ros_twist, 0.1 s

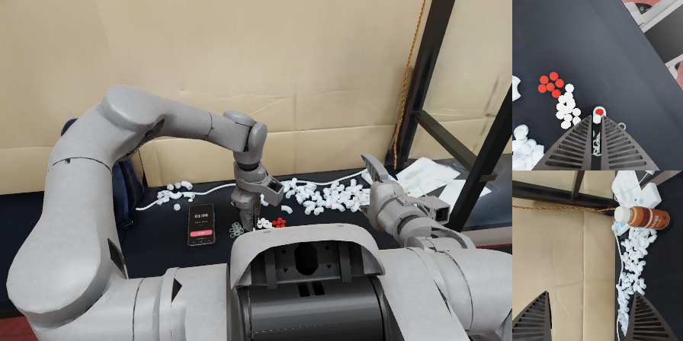R 430 -248 263, 93 0 -38, -38 1 -93, 119. L 522 27 32, 0 1 -100, -82 58 0, 11. Camera -186 49 856, 76 -5 -65, -8 -100 -3

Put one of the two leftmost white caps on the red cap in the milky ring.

right_twist: {linear: {x: 0.000, y: 0.000, z: 0.000}, angular: {x: 0.00, y: 0.00, z: 0.00}}
right_gripper: {position: 0.119}
left_twist: {linear: {x: -0.009, y: -0.001, z: -0.013}, angular: {x: 0.00, y: 0.00, z: 0.00}}
left_gripper: {position: 0.009}
